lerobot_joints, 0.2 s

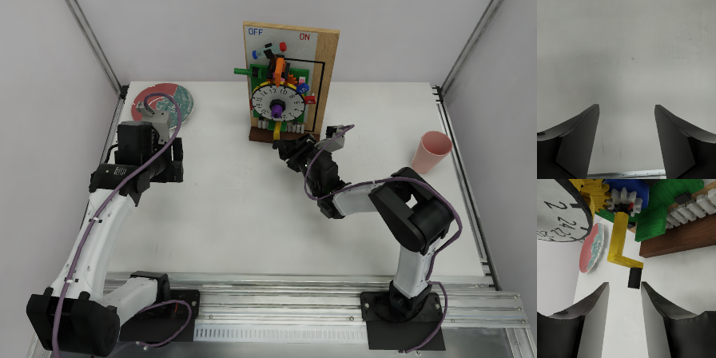R joints 38 108 46 53 19 55, 409 -16 139, 93 32 -15, 8 -61 -79, 36. L joints -6 62 59 -43 -1 -1, 286 283 205, 70 -6 -71, -8 -100 0, 59. Camera -169 18 962, 49 2 -87, 1 -100 -1
{"right_j1.pos": 38.3, "right_j2.pos": 108.0, "right_j3.pos": 45.9, "right_j4.pos": 53.0, "right_j5.pos": 19.3, "right_j6.pos": 55.4, "right_grip.pos": 40, "left_j1.pos": -5.8, "left_j2.pos": 61.9, "left_j3.pos": 59.2, "left_j4.pos": -42.6, "left_j5.pos": -1.1, "left_j6.pos": -0.8, "left_grip.pos": 65}

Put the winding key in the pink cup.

{"right_j1.pos": 43.7, "right_j2.pos": 108.9, "right_j3.pos": 52.0, "right_j4.pos": 45.9, "right_j5.pos": 34.0, "right_j6.pos": 43.5, "right_grip.pos": 40, "left_j1.pos": -5.8, "left_j2.pos": 61.9, "left_j3.pos": 59.2, "left_j4.pos": -42.6, "left_j5.pos": -1.1, "left_j6.pos": -0.8, "left_grip.pos": 66}
